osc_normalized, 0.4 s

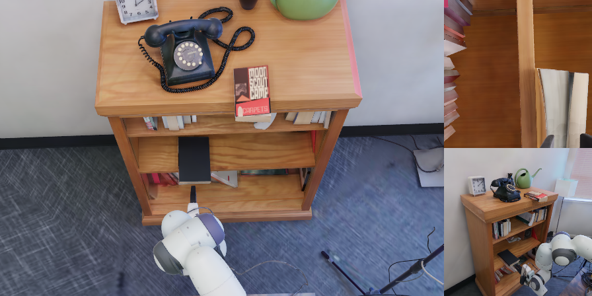R 621 197 18, 100 2 0, 0 -3 100, 23. Camera -211 91 2061, 45 0 -89, -1 -100 0

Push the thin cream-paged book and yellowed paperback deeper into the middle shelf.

[-0.002, 0.001, 0.004, 0.002, -0.001, 0.009, 0.76]
